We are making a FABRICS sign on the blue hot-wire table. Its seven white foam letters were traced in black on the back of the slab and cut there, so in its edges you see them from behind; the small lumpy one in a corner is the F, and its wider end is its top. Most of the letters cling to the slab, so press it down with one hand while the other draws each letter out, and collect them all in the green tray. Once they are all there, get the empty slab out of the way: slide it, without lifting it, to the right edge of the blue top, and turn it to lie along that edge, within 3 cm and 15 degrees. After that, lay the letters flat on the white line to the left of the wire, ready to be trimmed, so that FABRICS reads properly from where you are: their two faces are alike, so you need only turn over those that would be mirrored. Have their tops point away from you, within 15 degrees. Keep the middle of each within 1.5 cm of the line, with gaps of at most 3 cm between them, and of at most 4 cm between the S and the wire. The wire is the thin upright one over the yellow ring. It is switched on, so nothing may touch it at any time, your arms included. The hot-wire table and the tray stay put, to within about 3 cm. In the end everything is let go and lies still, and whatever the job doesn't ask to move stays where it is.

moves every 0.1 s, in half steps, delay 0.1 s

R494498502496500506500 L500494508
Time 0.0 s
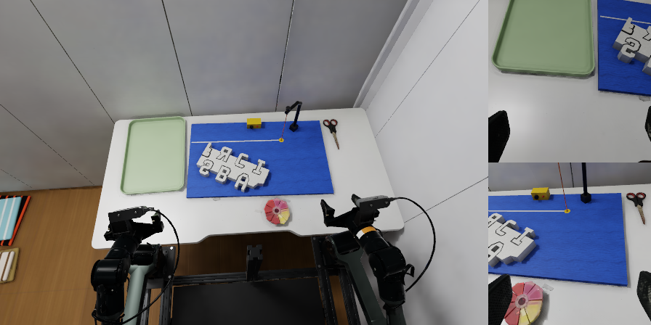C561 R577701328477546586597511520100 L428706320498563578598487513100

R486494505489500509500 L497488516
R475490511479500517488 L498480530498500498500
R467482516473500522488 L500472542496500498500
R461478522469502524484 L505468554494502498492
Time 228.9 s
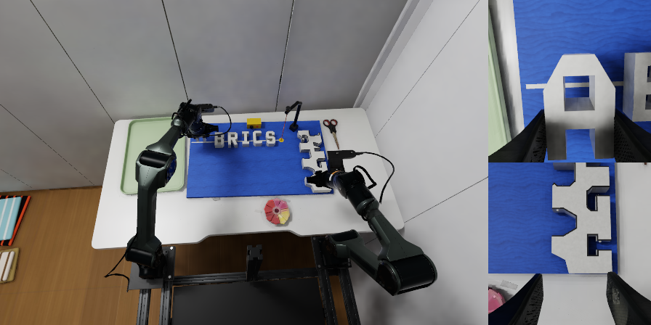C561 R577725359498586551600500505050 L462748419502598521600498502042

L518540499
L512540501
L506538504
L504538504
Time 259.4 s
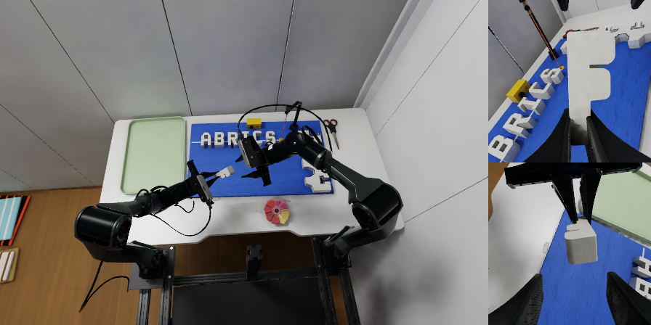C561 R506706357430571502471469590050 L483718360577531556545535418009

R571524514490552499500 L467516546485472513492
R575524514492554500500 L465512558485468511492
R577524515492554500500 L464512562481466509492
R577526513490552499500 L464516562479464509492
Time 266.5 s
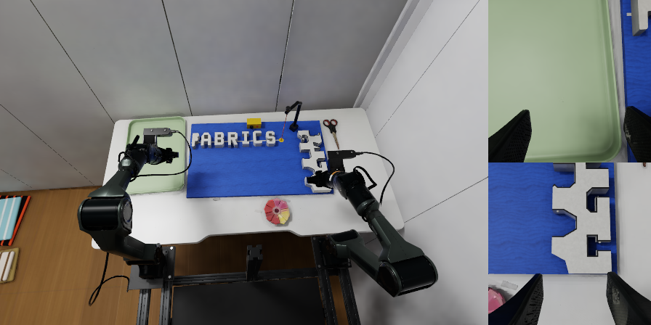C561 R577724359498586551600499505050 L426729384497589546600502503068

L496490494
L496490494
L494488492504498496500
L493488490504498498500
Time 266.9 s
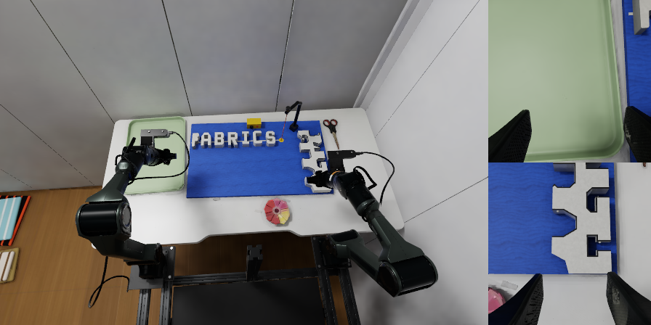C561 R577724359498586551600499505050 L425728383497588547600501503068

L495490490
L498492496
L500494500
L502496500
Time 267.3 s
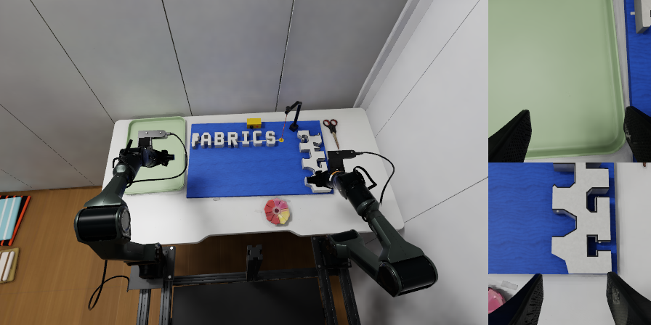C561 R577724359498586551600499505050 L424727382497588548600502503068

L502496500
L504496500
L504498500
hold
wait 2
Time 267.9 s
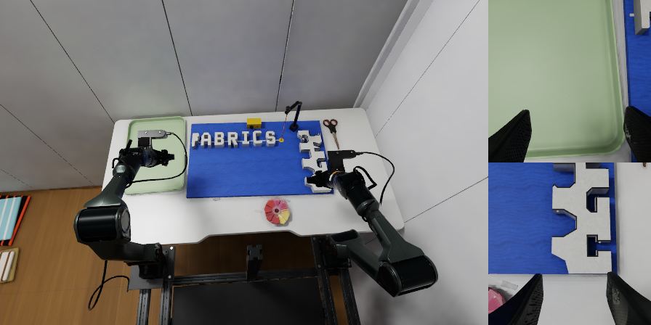C561 R577724359498586551600499505050 L424726382497587548600501504068

hold
hold
hold
hold
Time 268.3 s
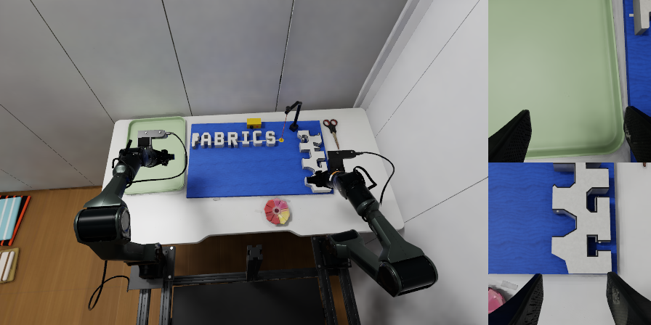C561 R577724359498586551600499505050 L424726382497587548600501504068

hold
hold
hold
hold
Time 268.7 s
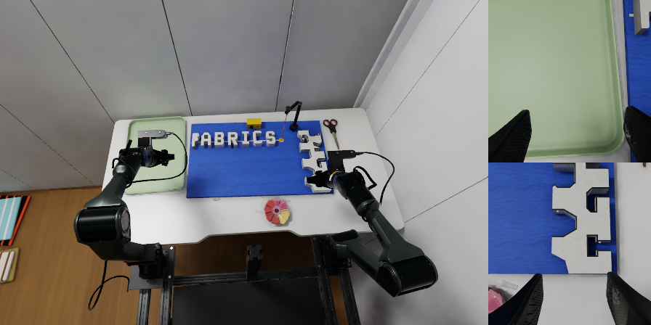C561 R577724359498586551600499505050 L424726382497587548600501504068

hold
hold
hold
hold
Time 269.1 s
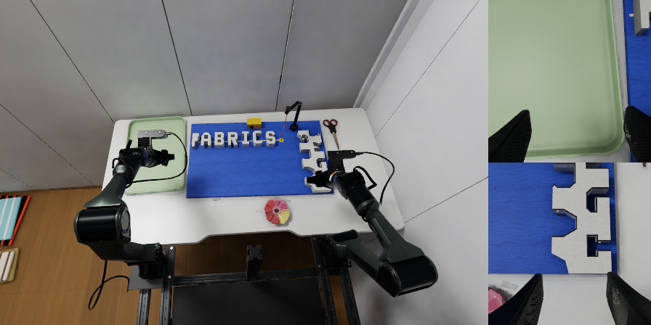C561 R577724359498586551600499505050 L424726382497587548600501504068

done
